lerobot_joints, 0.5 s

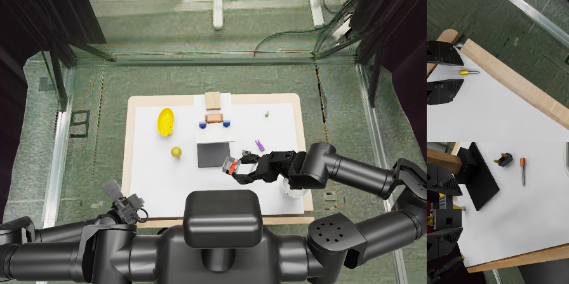R joints -57 -73 79 -135 108 -43 2, 306 -92 178, 20 61 -76, -89 43 12, 59. L joints 1 84 -63 -136 115 -22 58, 201 316 30, 15 10 -98, 57 -82 0, 24. Camera 3 16 1334, 34 -1 -94, -2 -100 1
{"right_j1.pos": -57.0, "right_j2.pos": -73.4, "right_j3.pos": 79.3, "right_j4.pos": -135.2, "right_j5.pos": 107.8, "right_j6.pos": -43.3, "right_j7.pos": 2.0, "right_grip.pos": 54, "left_j1.pos": 1.1, "left_j2.pos": 84.2, "left_j3.pos": -63.3, "left_j4.pos": -136.5, "left_j5.pos": 114.9, "left_j6.pos": -21.8, "left_j7.pos": 57.8, "left_grip.pos": 23}

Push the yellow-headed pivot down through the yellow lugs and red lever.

{"right_j1.pos": -57.0, "right_j2.pos": -73.4, "right_j3.pos": 79.3, "right_j4.pos": -135.2, "right_j5.pos": 107.8, "right_j6.pos": -43.3, "right_j7.pos": 2.0, "right_grip.pos": 42, "left_j1.pos": 1.1, "left_j2.pos": 82.6, "left_j3.pos": -63.5, "left_j4.pos": -134.2, "left_j5.pos": 114.5, "left_j6.pos": -21.1, "left_j7.pos": 57.1, "left_grip.pos": 23}
